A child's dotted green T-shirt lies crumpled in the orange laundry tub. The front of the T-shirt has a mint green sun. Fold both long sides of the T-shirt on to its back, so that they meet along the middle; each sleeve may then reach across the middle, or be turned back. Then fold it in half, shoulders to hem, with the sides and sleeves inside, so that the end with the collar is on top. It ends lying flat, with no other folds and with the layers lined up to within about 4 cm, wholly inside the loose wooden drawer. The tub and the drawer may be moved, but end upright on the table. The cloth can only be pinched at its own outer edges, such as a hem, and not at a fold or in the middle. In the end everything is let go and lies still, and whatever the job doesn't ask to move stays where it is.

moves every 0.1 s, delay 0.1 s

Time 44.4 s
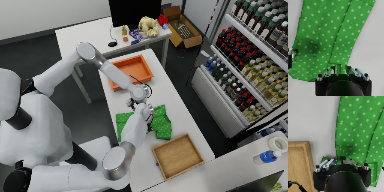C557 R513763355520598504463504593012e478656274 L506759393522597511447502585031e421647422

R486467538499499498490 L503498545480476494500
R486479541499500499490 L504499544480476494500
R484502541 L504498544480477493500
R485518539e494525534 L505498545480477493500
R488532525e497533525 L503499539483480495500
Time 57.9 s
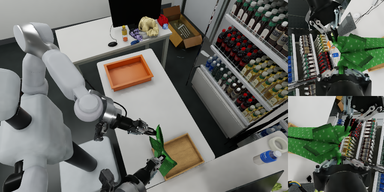C557 R523658287560554559531416545012e420648184 L516656307585551490450586510012e398594383

hold
hold
R500507503500499499490 L500507502
R500515505 L500514505
R502526509 L502527509
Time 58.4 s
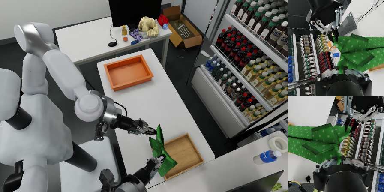C557 R524658288561553559530416545012e421648185 L517657308586550490451586510012e399595384

R507532512500500500490 L507533513e507504499
R519533514 L520533516e515509500
R530531515499499500490 L531529518501499500490
R537530513 L537527519500499499490
R539531513499501501490 L538527517
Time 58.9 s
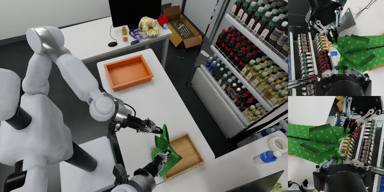C557 R533671296561551561527414544012e426642188 L526670314586550490451587510012e407601386

R540531514500501500490 L539528518
R540533515 L540529518501499500490
R539534514500500500490 L539530517501500498490
R538532514501500499490 L538530515
R537533512502501498490 L538530515500500497490
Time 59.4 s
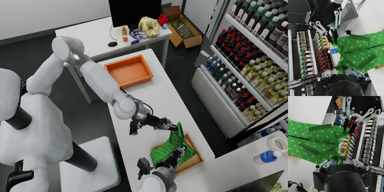C557 R553684304562548562525413543012e441632202 L547683323587547490454588512012e422617391

R537532512502501496490 L538528514500501495490
R536533512502501496490 L536529512501502495490
R536532512502501496490 L537528514501501495490
R533534510502501497490 L533530511499501495490
R529536509502502498490 L529532509499501495490
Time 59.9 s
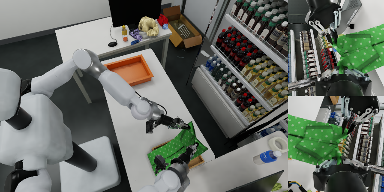C557 R572697312566539564518409537012e456635215 L566697330591539488463592515012e433638394

R515544504502502499490 L516540503
R504550501502502501490 L506546499497501500490
R499550498 L501544496497501500490
R499544500500501501490 L501540498498501500490
R500531500 L500528498
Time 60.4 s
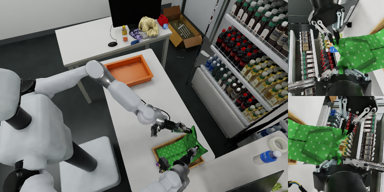C557 R578717314569536563518407533012e465644222 L572717332593534485467594513012e438657395

R498522500500501501490 L500517498
R500509499 L500506498
R499505500 L499503497
R500503500 L500500498
R500503500 L500500498
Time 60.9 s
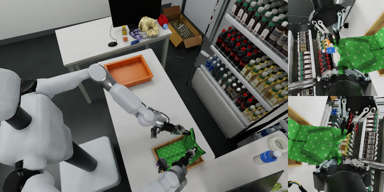C557 R577724314569536563518407532012e466648224 L572724332593535484467594513012e439663395

R499503500 L500500498
R499503500 L499500497
R499502500
hold
hold
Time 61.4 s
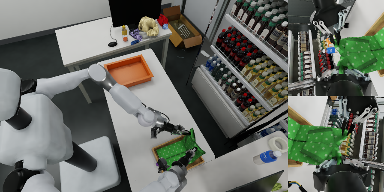C557 R577724314569536563519407533012e467648224 L572723331593534484467594513012e439663395

hold
hold
hold
hold
R494503497500499501490 L494503497499500501490
R489506494500498503490 L488505494498499502490
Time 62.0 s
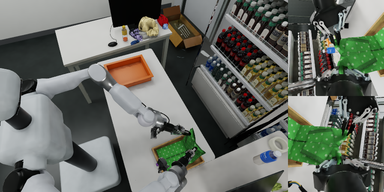C557 R577725314569536563519407533012e466648223 L572724331592535484467594513012e439663395

R476511486500497505490 L475511487496497503490
R467514482501497506490 L465515482495497504490
R461521480501497508490 L458522476495498505490
R460524481500496508490 L459524478495497505490e498517508
R462527482499497506490 L460530479496499505490e500510502
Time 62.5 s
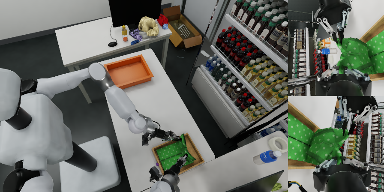C557 R562733306561543566527410533012e460648214 L557731324591539488461592504012e438665398

R464530484499499504490 L462533481497500504490
R466533487499500503490 L466536486500501504490
R468536488499500503490 L469537486500502503490
R472538490499500504490 L474539490499500503490
R476540490499500504490 L475543491499500504490e501521496
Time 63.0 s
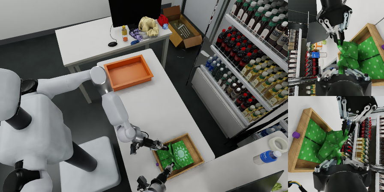C557 R546749298558548566532412535012e455652206 L540747315589544486456590499012e439669396

R481536492499500503490 L481537493500500503490
R483534492498500503490 L484534494500500503490
R489523494 L490523496
R493515496499499502490 L495515499501499502490
R498506498500500501514 L499507501501499501514
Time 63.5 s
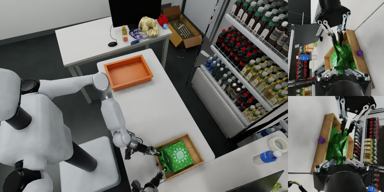C557 R538764295555552565536414537012e456657207 L532763311586548484451587498012e439678395

R499502500 L501502502
hold
R500500500500500500493 L501500501501499500493
R501500500500500500491 L501500501501499500491
R501500500500500500494 L501500502501499499494
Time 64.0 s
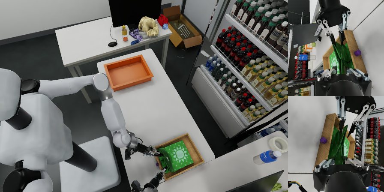C557 R537766294555552565537415537019e457657207 L531764311586549484450587498019e439679395

L501500501
hold
hold
hold
R500500500500500500514 L500501500501499500514
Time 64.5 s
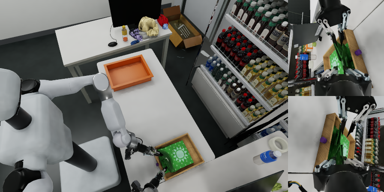C557 R537766294555552565537415537016e457657207 L532764311586548484451587498016e439679395

R500500500500500500514 L500500500501499500514
R500500500500500500510 L500500500501499500509
hold
hold
hold
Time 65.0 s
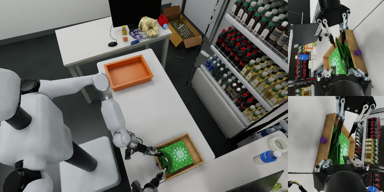C557 R537766294555552565537415537029e457657207 L532764311586548484451587498029e439679395

hold
R495494498 L496494498500499501500
R491488497499500501500 L492488497
R484474492499500503500 L483472495500499502500
R479462490499500503500 L474463495500500504500
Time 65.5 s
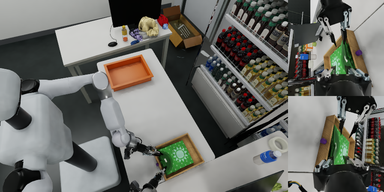C557 R534762293554554565538416538029e452657203 L529761311585550484449586496029e439674395

R478452488499500503500 L467452502500501503500
R477448488499500503500 L462451511500501503500
R482451491501501502500 L465457514500502503500
R485458497e433612475 L470463513499502503500
R493471501502500499500e458592491 L482479505e488466503
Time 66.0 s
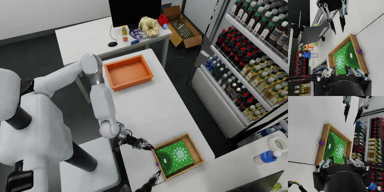C557 R523744285550561562545421542029e426665184 L514740316582555483444583495029e434647400

R500474497502502499500e479543500 L489488502e492472493
R498482496 L490491504
R497492499 L493494503
R499498500 L497497501
Le499495498
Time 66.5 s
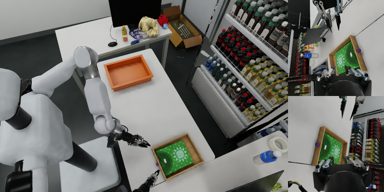C557 R521735284551560562545420540029e415688182 L509734317581555482443582495029e430637400

hold
hold
hold
hold
hold
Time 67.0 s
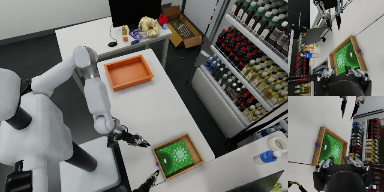C557 R521735284551560562545420540029e415688182 L509734317581555482443582495029e430636400

hold
hold
hold
hold
hold
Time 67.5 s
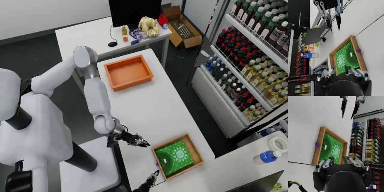C557 R521735284551560562545420540029e415688182 L509734317581555482443582495029e430636400

hold
hold
hold
hold
hold
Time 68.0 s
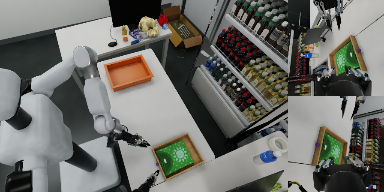C557 R521735284551560562545420540029e415688182 L509734317581555482443582495029e430636400

done
